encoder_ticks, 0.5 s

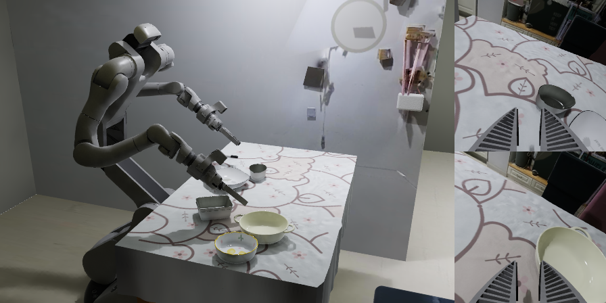R joints -71 -27 -5 -141 -6 -62 17, 507 -201 84, 76 17 -63, 43 -85 30, 32. L joints 118 1 -35 -159 -49 43 -3, 308 311 127, 81 -9 -59, 13 -94 32, 32. Camera 979 -1667 842, -32 88 -34, 94 34 0
1238,1739,1993,438,1982,1338,2243,32,3391,2057,1651,245,1485,2536,2017,32

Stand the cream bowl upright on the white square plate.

1281,1746,1981,498,1979,1366,2231,34,3397,2070,1653,246,1477,2529,2030,34
